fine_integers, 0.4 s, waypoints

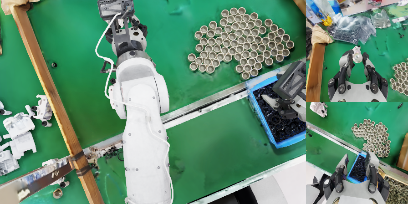R 453 -137 220, 55 33 -77, 52 -85 1, 52. L 743 143 207, 89 -8 -46, -13 -99 -8, 25. Camera 488 143 820, 5 0 -100, -33 -94 -1
45305,-13693,21960,-26941,-7594,-9810,5162,74323,14252,20698,-26693,2450,-16371,2456

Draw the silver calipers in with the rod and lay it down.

45311,-13676,21945,-26935,-7614,-9808,5170,74772,14320,19417,-26715,2440,-16310,0
